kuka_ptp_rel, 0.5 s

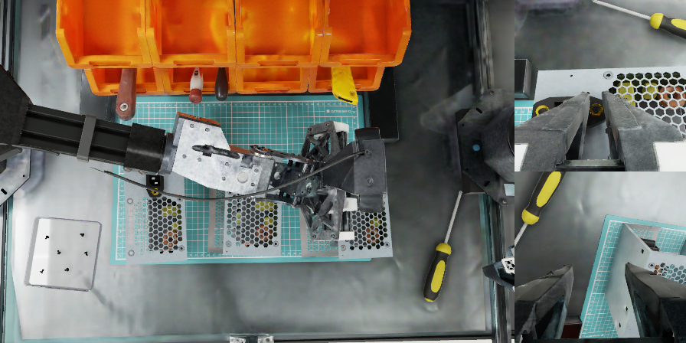R joints 65 -34 38 -16 70 -37, -193 -319 232, -15 34 -93, -25 90 37, 39. L joints -10 29 -12 21 25 -26, -82 -164 170, 0 -76 -65, -100 0 0, 9. Camera -161 1 806, 16 -2 -99, -2 -100 2

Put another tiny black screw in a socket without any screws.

R: GRIP(39.6)
L: PTP_REL {A1 -0.21, A2 -1.83, A3 0.96, A4 -0.37, A5 0.97, A6 0.30}
L: GRIP(12.9)
